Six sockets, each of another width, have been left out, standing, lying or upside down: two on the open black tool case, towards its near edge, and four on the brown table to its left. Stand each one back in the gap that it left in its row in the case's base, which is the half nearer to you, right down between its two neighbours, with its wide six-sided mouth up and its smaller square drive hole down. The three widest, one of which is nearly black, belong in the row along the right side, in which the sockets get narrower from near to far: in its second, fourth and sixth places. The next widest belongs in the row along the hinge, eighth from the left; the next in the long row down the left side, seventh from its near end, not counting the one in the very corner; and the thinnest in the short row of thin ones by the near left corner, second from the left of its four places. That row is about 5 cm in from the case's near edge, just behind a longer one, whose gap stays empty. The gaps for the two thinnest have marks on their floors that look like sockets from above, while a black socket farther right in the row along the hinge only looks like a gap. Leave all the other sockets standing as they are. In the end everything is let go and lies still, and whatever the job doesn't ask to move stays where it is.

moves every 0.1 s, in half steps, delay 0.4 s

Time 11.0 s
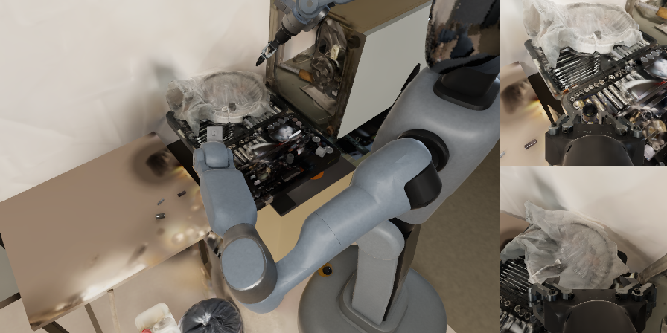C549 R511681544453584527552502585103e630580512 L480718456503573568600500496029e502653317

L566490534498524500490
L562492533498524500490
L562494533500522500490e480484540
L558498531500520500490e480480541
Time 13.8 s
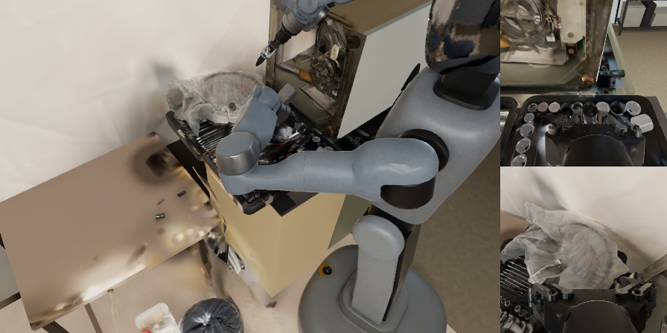C549 R511681544453584527552502585103e630580512 L556726495557574536552501414029e494650381

L508512503
L506510503500504500490
L502506500
L502504500
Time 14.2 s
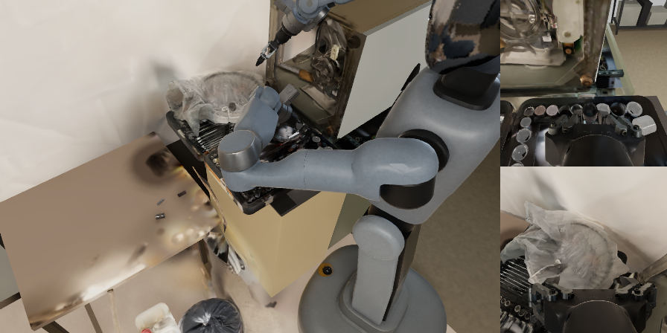C549 R511681544453584527552502585103e630580512 L558728496558574534550501413029e495651384

hold
hold
hold
hold
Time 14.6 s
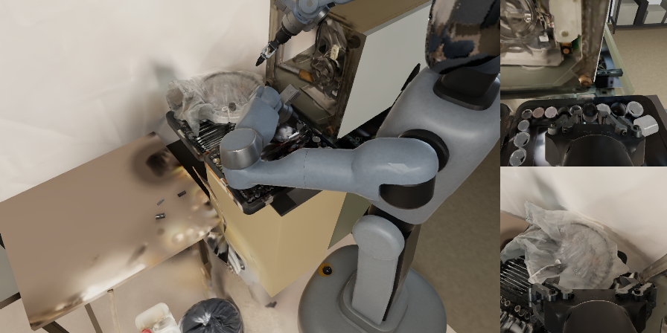C549 R511681544453584527552502585103e630580512 L558728496558574533548501412029e496651385

L498512500
L498520500
L498520500
L500516500
L503508505
L507506505
L511506506
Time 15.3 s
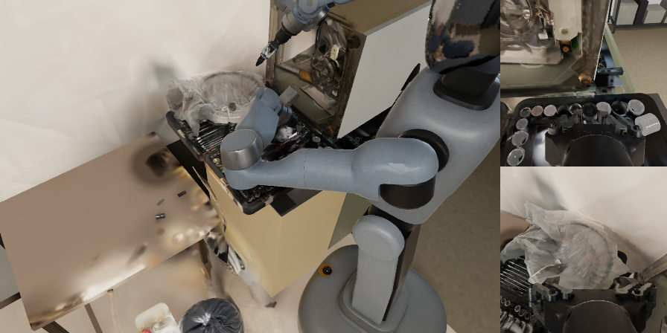C549 R511681544453584527552502585103e630580512 L558731496559574533548501412029e496652386

L511506506
L511506506
L509504507
L505502505
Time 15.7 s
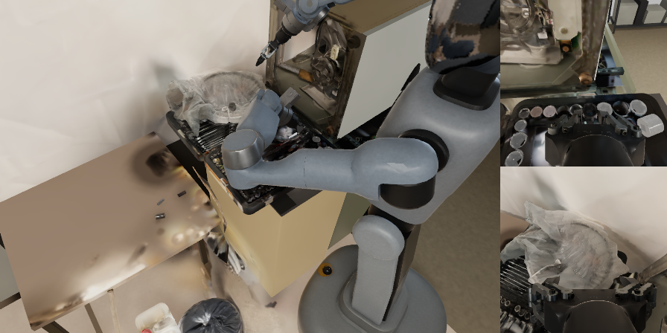C549 R511681544453584527552502585103e630580512 L560732498559574533548501412029e497653387

L502508502
L500512500
L500514500
L500508500
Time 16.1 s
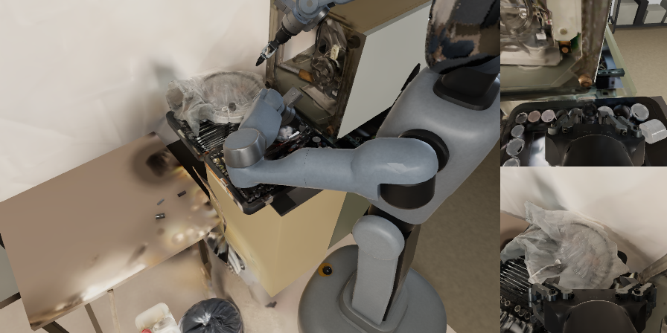C549 R511681544453584527552502585103e630580512 L562732499559574533548501412029e498654388

L498506500
L496506499
L496506499
L498506498
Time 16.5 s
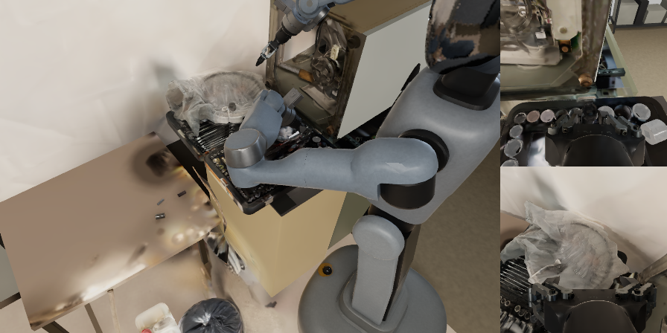C549 R511681544453584527552502585103e630580512 L562734499559574533548501412029e498654388

L498506498
L498504498
L498504498
L498504498
L498504498
L498504498
L498504498
L498504498
L498504498498498502514
L498504498498498502506
L498504498500500502505
L496504499
L500500500
hold
L500486498500496498500
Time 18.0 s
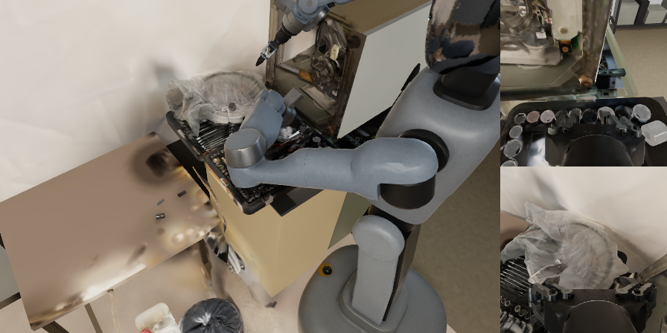C549 R511681544453584527552502585103e630580512 L562734499558574533548501412035e498654389

L500472498501494496500
L494464487505486491500
L491460480512476486500
L485470463513472484500
L492474458513472482500
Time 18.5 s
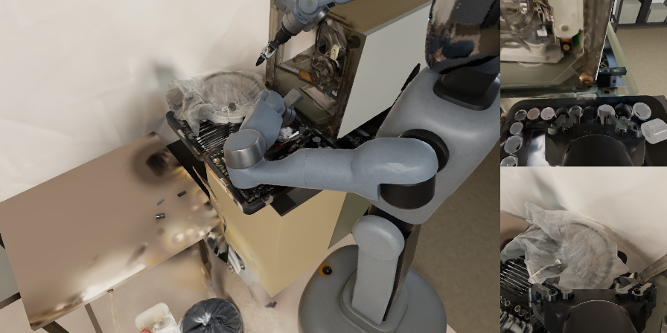C549 R511681544453584527552502585103e630580512 L561734498558574534550500414035e497655384

L492474458514472484500
L488478458516472484500
L490480458518472485505e519536388
L488482458518470486505e526534391
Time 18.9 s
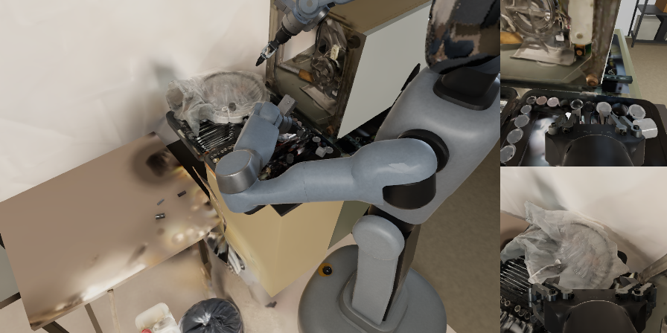C549 R511681544453584527552502585103e630580512 L556729493556566551567501426035e495659367

L488484458518470486506
L488482458520472487500
L484486459520470489500
L484488459520470491500
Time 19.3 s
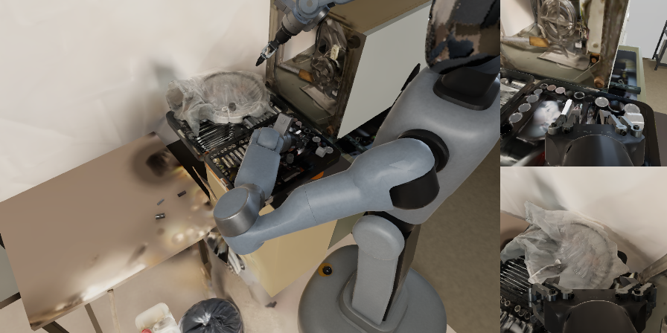C549 R511681544453584527552502585103e630580512 L551727485549556567580502441037e496664348

L484488459520470491500
L482490459520470491500e540510431
L494492475513484494500e528510460
L493492479511486496505
